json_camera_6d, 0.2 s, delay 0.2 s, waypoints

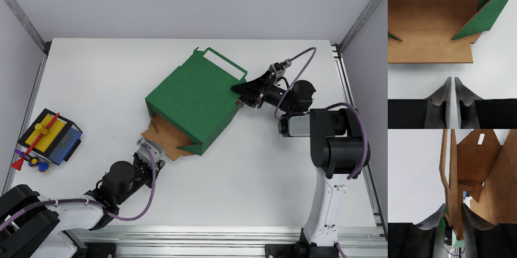R 133 -122 859, -87 -45 20, 2 38 92, 22. L -100 107 854, 58 -46 67, 77 58 -27, 0. Camera 860, 0 -42 -91
{"right": {"position": [0.133, -0.122, 0.859], "rotation": [0.497, -0.806, 0.322, 0.019, 0.381, 0.924], "gripper": 0.022}, "left": {"position": [-0.100, 0.107, 0.854], "rotation": [0.264, -0.670, -0.694, 0.770, 0.579, -0.266], "gripper": 0.000}}

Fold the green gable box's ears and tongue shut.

{"right": {"position": [0.133, -0.118, 0.864], "rotation": [0.525, -0.789, 0.318, 0.026, 0.388, 0.921], "gripper": 0.022}, "left": {"position": [-0.100, 0.107, 0.854], "rotation": [0.264, -0.672, -0.691, 0.774, 0.575, -0.264], "gripper": 0.000}}
